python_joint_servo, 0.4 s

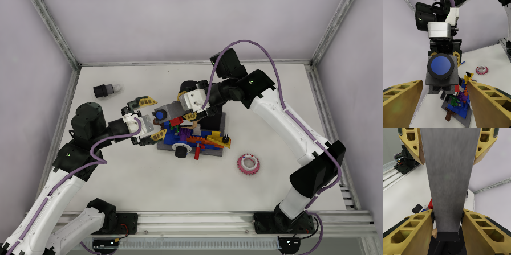R joints 35 97 103 -55 -43 -76, 275 32 325, -1 84 -54, 78 34 52, 42. L joints -24 48 54 -17 37 40, 224 100 357, 48 -86 -17, -78 -33 -53, 75. Camera -159 -4 966, 49 2 -87, 0 -100 -2
right.servo_j([0.616, 1.686, 1.804, -0.951, -0.754, -1.329])
right.gripper.move(0.042)
left.servo_j([-0.415, 0.840, 0.940, -0.304, 0.647, 0.702])
left.gripper.move(0.075)

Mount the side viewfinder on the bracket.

right.servo_j([0.616, 1.677, 1.791, -0.941, -0.761, -1.330])
right.gripper.move(0.000)
left.servo_j([-0.415, 0.840, 0.946, -0.304, 0.653, 0.702])
